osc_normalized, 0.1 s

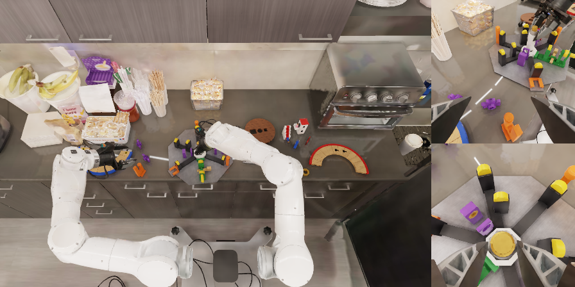R 558 117 91, 30 40 -87, 79 -61 -1, 30. L 470 422 175, 49 -62 -62, -79 -62 -1, 77. Camera -111 26 1234, 51 1 -86, 1 -100 -1

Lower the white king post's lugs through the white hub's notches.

[0.000, -0.002, 0.001, 0.000, 0.000, 0.000, 1.00, 0.000, 0.000, 0.000, 0.000, 0.000, 0.000, -1.00]
